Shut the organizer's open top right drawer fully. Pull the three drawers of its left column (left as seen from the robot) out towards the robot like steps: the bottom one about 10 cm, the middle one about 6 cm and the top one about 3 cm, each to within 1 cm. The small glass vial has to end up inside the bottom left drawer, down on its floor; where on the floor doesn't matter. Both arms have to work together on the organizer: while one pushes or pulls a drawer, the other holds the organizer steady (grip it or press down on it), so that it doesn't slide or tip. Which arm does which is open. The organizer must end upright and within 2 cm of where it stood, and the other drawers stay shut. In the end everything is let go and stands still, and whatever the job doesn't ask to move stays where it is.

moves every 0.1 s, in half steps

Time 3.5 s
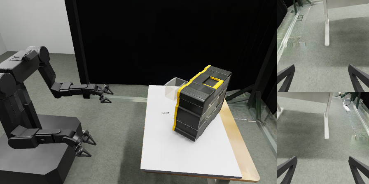C535 R433746453583554484490487401099e316730456 L447746590584555503494515401099e332729607

R505442493e498384514 L504446500e494384483
R503436492e498376514 L502438502e494376483
R501444492e498382514 L502444502e494382483
R503436492e498374514 L502436502e494374483
R503442492e498380514 L502444502e494380483
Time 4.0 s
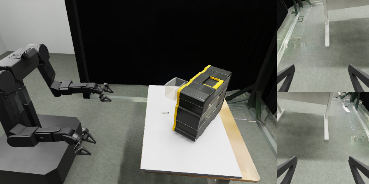C535 R434742453583554484490487401099e316726455 L448742590584555503494515401099e332726607

R503432492e498372514 L502434502e494372483
R503440492e498378514 L502442502e494378485
R503444492e498384514 L504446502e494384483
R503436492e498376514 L502438502e494376483
R501444492e498382514 L502444502e494382483
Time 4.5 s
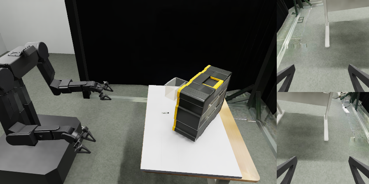C535 R434738453583554484490487401099e316722455 L448738590584554503494515401099e332722607

R503436492e498374514 L502436502e494374483
R503442492e498380514 L502444502e494380483
R503432492e498372514 L504434502e494372483
R503440492e498378514 L502442502e494378483
R505444491e498384514 L504446502e494384483
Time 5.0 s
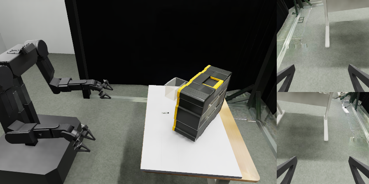C535 R434735453583554484490487401099e316719455 L448735590584555503494515401099e332718607

R503436492e498376514 L502438502e494376483
R501444492e498382514 L502444502e494382485
R503436492e498374514 L502436502e494374483
R503442492e498380514 L502444502e494380483
R503432492e498372514 L502434502e494372483
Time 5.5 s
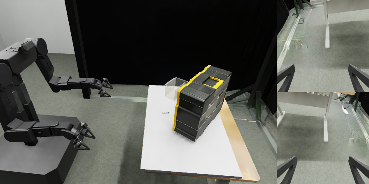C535 R433731453583554484490487401099e316715455 L448731590584555503494515401099e332714607

R503438492e498378514 L502442502e494378483
R503444492e498384514 L504446502e494384483
R503436492e498376514 L502440502e494376483
R501444492e498382514 L502444502e494382483
R503436492e498374514 L502436502e494374483
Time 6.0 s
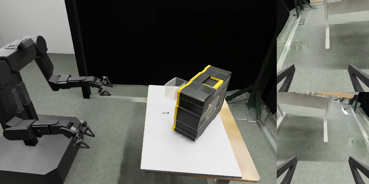C535 R434727453583554484490487401099e316711455 L448727590584554503494515401099e332711607

R503442492e498380514 L502444502e494380483
R503434492e498372514 L502434502e494372483
R503440492e498378514 L502442502e494378483
R503444492e498384514 L504446502e494384483
R503438492e498376514 L502440502e494376483
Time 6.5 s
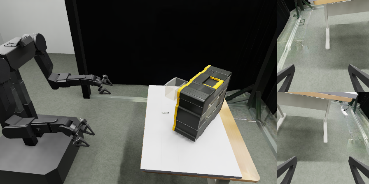C535 R434723453583553484490487401099e316707455 L448723590584554503494515401099e332707607

R501444492e498382514 L502444502e494382483
R503436492e498374514 L502436502e494374483
R503442492e498380514 L502444502e494380483
R503434492e498372514 L502436502e494372483
R503440492e498378514 L502442502e494378483
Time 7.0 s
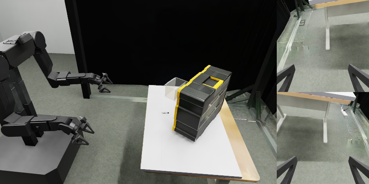C535 R433720453583554484490487401099e316704455 L448720590584555503494515401099e332703607

R503444492e498384514 L502448502e494384483
R503438492e498376514 L502440502e494376485
R501444492e498382514 L502446502e494382483
R503436492e498374514 L502436502e494374483
R503442492e498380514 L502444502e494380483
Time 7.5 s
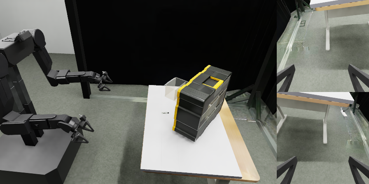C535 R434716453583554484490487401099e316700455 L448716590584554503494515401099e332699607

R503434492e498372514 L502434502e494372483
R503440492e498378514 L502442504e494378483
R503444492e498384514 L504446502e494384483
R503438492e498376514 L502440504e494376483
R503444492e498382514 L502444504e494382483
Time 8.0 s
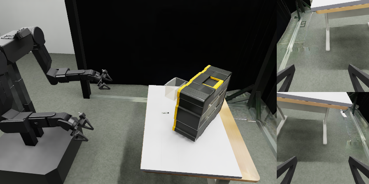C535 R434712453583554484490487401099e316696455 L448712590584554503494515401099e332696607

R503448492e498384514 L502448502e494386483
R503454492e498390514 L502456504e494392483
R501460492e498396514 L500460504e494398483
R499468492e498402514 L500468504e494404483
R499470492e500408514 L498468502e494410485
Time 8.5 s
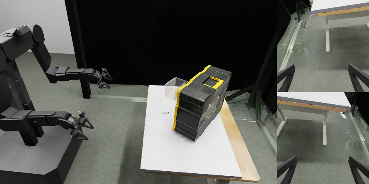C535 R434710452583553484490486401099e316692455 L448710590584554503493515401099e332692607

R499470494e497414512 L498468500e494416487
R499466494e497420512 L498466500e494422487
R500466498e499426512 L500468500e494428487
R500466498e499432510 L500470496e496434486
R500468502e499438510 L500468498e496438486
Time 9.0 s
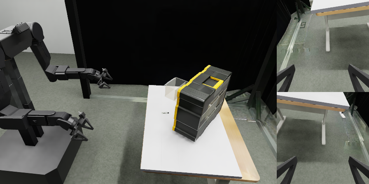C535 R434710451583553483490485402099e316689456 L448710590584554503493516401099e332688607

R498468504e499444510 L498466500e497444490
R499468506e499450510 L500464502e497448494
R498468504e499454506 L500466500e500454496
R500468500e498460502 L500468500e500460498
R500470500e498464502 L500468500e500466498
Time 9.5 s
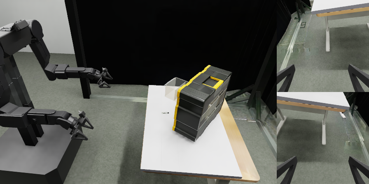C535 R434708451583554484490486402099e316685457 L448708590584554503493515401099e332685606

R500476500e498470502 L500474500e500472498
R498482500e498478502 L500480500e500478498
R498488500 L500486498
R500490500 L502490498
R502492500 L502494498
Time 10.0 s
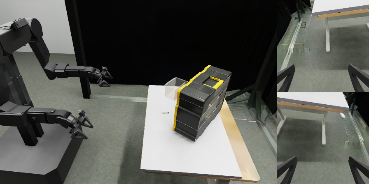C535 R434706451583554484490486402099e316683457 L448706590584555503494515401099e332683606

R502492500 L502494498
R502492500 L502494498
R500492500 L502494498
R500494500 L502494498
R502492500 L502496500
R502492500 L500496500
R502494500
R500496500
L502496500
L502496500
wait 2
R487486507490496499493 L498476478510510497493
R475474515478492498493 L497454458519518492493
R474478517482492498500 L500452460515518490500
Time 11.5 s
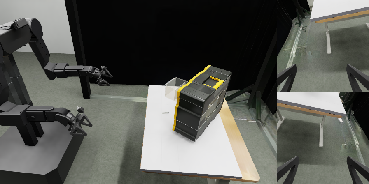C535 R433702453585550482492478403092e314683457 L449701585586551501488522403092e332683606

R468484522482490500492 L495456456515520492492
R465478514476490501492 L494454460523520493492
R471480513482490500500 L497458468519518494500
R471480515480490500493 L498456464517518492493
R469476513474490499493 L496450462523522491493
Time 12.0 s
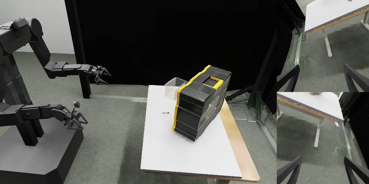C535 R427697456586546479497461408079e308683454 L447692576588547495475537410079e334682608

R472480517482490500495 L496456466517518492495
R470484517482490500492 L502446466519518490492
R468476516474488499492 L504444459523520489492
R471482515480490500500 L502450464517518490495
R470482517482490500492 L502448466517518490492
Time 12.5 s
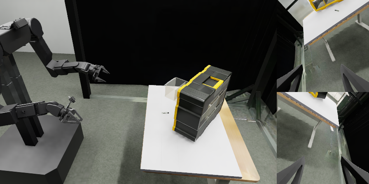C535 R420691459589540477502446416067e303681451 L446682566590543489466551421068e339680612

R468476520476490501492 L498448460525522491492
R470482517482490500500 L500452468519518492500
R470482517482490500493 L502446466517518490492
R468478516474490501493 L497448458523520491492
R472482517482490500500 L500454466519516490500
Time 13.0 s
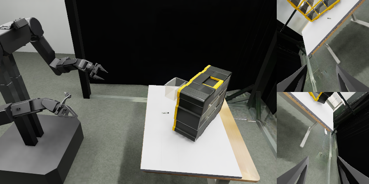C535 R414685462591534475506432427054e298679447 L446672556590540481457565437053e347677614

R470482519482490500492 L502446466517518488493
R468478520476488501492 L498452462523522491493
R472484519482490500500 L499454470519516492495
R470482517482490500493 L500446468519516488492
R466480520476488501493 L495452458523522489492
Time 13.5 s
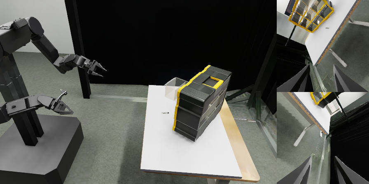C535 R409679465593528475509420440041e295677443 L445662546588538473453576455041e356673615

R470482517480490500495 L498456468519518492495
R470484517482490502492 L503450470517516490492
R468478522476490501492 L496454460523520491492
R470482517482490500500 L496460466517516492500
R470482521484490502492 L500450466517518490492
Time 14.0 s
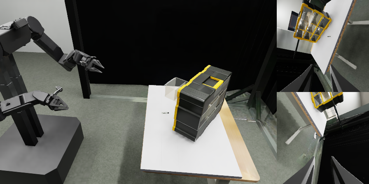C535 R402673468594523476511411456029e291674438 L445651536586537466454585474029e369666614

R466480520476488501492 L495456458523520493492
R472480519482488500500 L500458466517516492500
R470484517482490502493 L500450464515516490493
R466478520476490501493 L493456455521522492493
R470482519484490500500 L496460460515518492495
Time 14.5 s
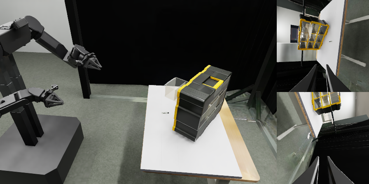C535 R396667472596518479512404473015e290671434 L444641528583538460457590496016e380658612

R470484519484490500493 L500450462513516492493
R472484515480490500493 L493466456518518496493
R470484519482490502500 L497462454515516494500
R479492510490494501500 L503474473508510495500
R483494512494494501493 L504490481510506499492
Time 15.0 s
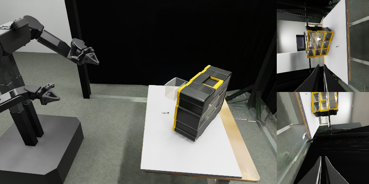C535 R392663475597514482512402486003e289668430 L443631520580537454463592510004e390649607

R483498508488494503493 L504496483512506501492
R481494512490494503500 L503486475510508499500
R483494510492494501500 L504484479508506497500
R485496510492494501500 L502494482506506499500
R487500506492496503500 L502498486506506501500
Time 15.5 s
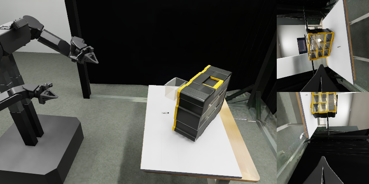C535 R389661476598513484512401493000e288666428 L443628517579539452466592518000e393646605

R487498508494496503500 L502494486506506501500
R487498508494496503500e506486481 L502492484506506501500
R489500505494496503500e506486481 L502494486506504501500
R492502505494496501500 L505500491
R496500502 L503504494
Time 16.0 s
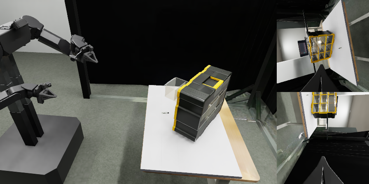C535 R388660477598512484512401497000e289665426 L442626515577539450467592521000e396643604

R496504504 L504508496
R498504504 L504508496
R498504504 L504506496
L504506496
L502502496
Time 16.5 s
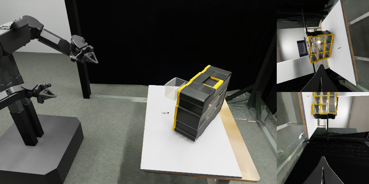C535 R387661477598513485512401497000e289665426 L443627515577540451466591522000e396643604

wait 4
B504502499
B509505498
B513507498
B516509498
B518510498
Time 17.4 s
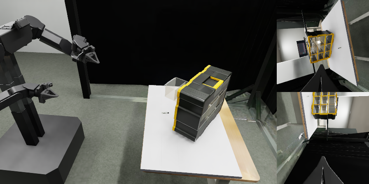C535 R390661478598513485512401497000e292665427 L445627515577541451466591522000e399643605

B518511498
B518511498
B518511497
B518511497
B519511497
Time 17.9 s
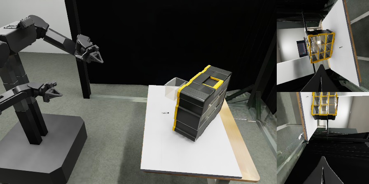C535 R395661480598513484512401497000e297665430 L451627517577541450466591523000e405642606

B519511498
B519511498
B518511498
B518510497
B518510497
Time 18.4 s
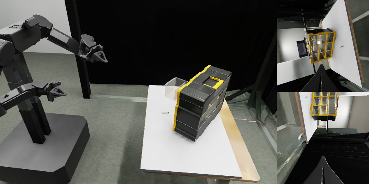C535 R401661482598513484512401497000e302665432 L456627518576541450466591523000e411642608

B518510498
B518511498
B518511497
B518511497
B518511498
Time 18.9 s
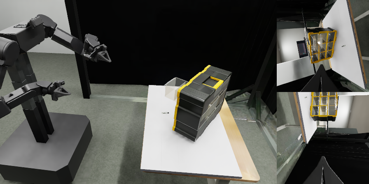C535 R406661483598513483513401497000e307665434 L462627519576541449466591523000e417642610

B518511497
B518511497
B518510498
B518510498
B518510498
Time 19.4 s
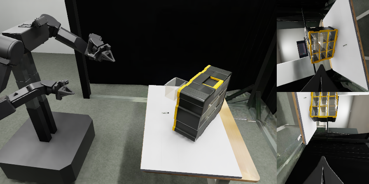C535 R411661485598513482513401497000e312665437 L468627521576541449466591523000e423642611

B518511497
B519511497
B519511497
B519511497
B518511498
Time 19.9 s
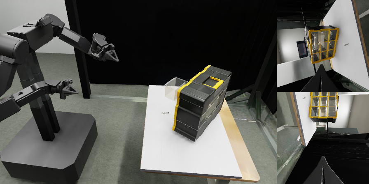C535 R417661487597513482512401497000e317665439 L473627522575541448467591523000e430642613

B518511498
B518511498
B518511497
B518510497
B518510497
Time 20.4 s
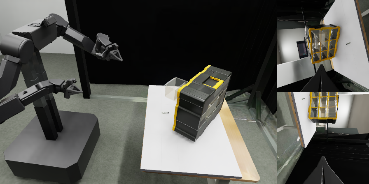C535 R422661488597513481512401497000e322665441 L479627523575541448467591524000e436642614

B518510498
B518511498
B518511497
B518511497
B518511497
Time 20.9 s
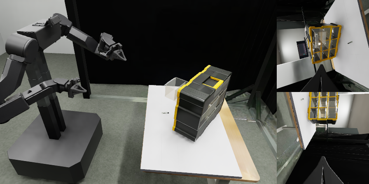C535 R427661490597513481512401497000e327665443 L484627524575541447467591524000e442642616

B518511497
B518511498
B519511498
B519511498
B519511497
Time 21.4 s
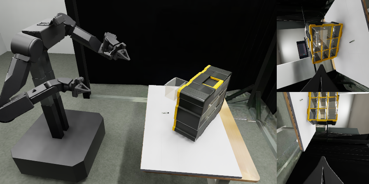C535 R433661492597513480512401497000e332665446 L490627526574541447467591524000e448642617

B518511497
B518510497
B518510498
B518510498
B518511498
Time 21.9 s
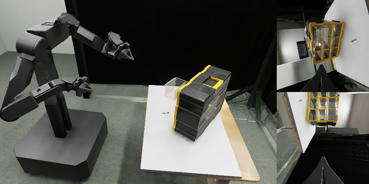C535 R438661493597513479512401497000e337665448 L496627527574541446467591524000e454642619

B518511497
B518511497
B518511497
B518511497
B518511498
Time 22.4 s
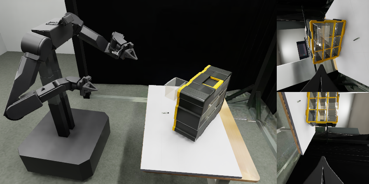C535 R444661495597513479512401497000e342665450 L501627528574541446467591524000e461642620

B518511498
B518511498
B518511498
B518511497
B518510497
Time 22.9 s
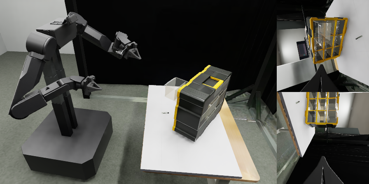C535 R449661496597513478512401497000e348665452 L507627529573541445468591525000e467642622

B518510497
B518510498
B518511498
B518511498
B519511497
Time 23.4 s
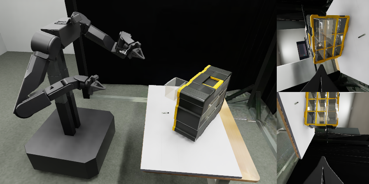C535 R455661497597513478512401497000e353665454 L513627530573541445468591525000e473642623

B519511497
B519511497
B518511498
B518511498
B518511498
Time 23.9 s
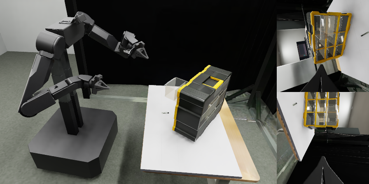C535 R460661499596513477512401497000e358665456 L518627531573541444468591525000e479642624

B518511498
B518511497
B518511497
B518511497
B518510497
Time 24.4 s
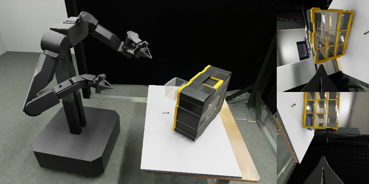C535 R465661500596513476512401496000e363665458 L523627532572541444468591525000e485642625

B518510498
B518510498
B518511498
B518511498
B518511497
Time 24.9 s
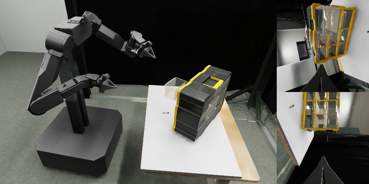C535 R471661502596513476512401496000e368665460 L530627533572541444468591525000e492642627

B518511497
B518511497
B518511497
B518511498
B518511498
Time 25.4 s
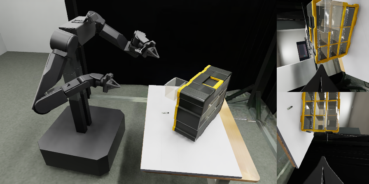C535 R476661503596513475512401496000e373665462 L535627534571541443468591526000e498642628

B518511498
B518511497
B519511497
B519511498
B519511498
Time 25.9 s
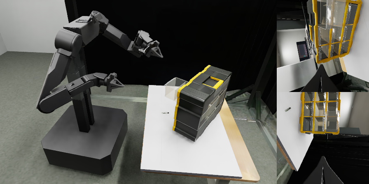C535 R482661504596513474512401496000e379665464 L541627535571541443469591526000e504642629

B518511497
B518511497
B518511497
B518510497
B518510498
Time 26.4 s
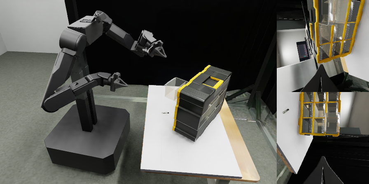C535 R488661505596513474512401496000e384665466 L547627536571541442469591526000e511642630

B518511498
B518511498
B518511498
B518511497
B518511497
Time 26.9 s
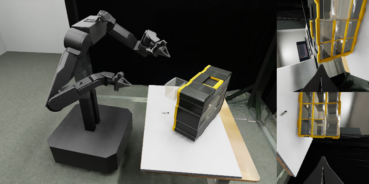C535 R493661507595513473512401496000e389665468 L552627537570541442469591526000e517642631

B518511497
B518511498
B518511498
B518511497
B518511497
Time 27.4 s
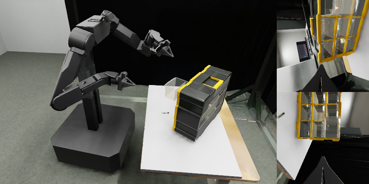C535 R499661508595513473512401496000e395665470 L558627537570541441469591526000e523642632

B518511498
B518511498
B518511498
B518510497
B518510497
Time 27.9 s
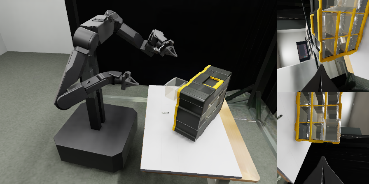C535 R504661509595513472512401496000e400665471 L564627538570541441469591527000e530642633

B518510497
B518511497
B518511498
B518511498
B518511498
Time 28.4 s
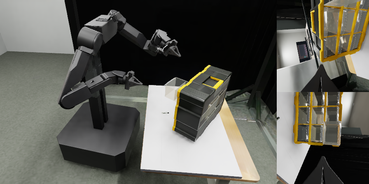C535 R510661510595513471512401496000e405665473 L569627539569541440469591527000e536642634

B518511498
B518511497
B518511497
B519511497
B519511497
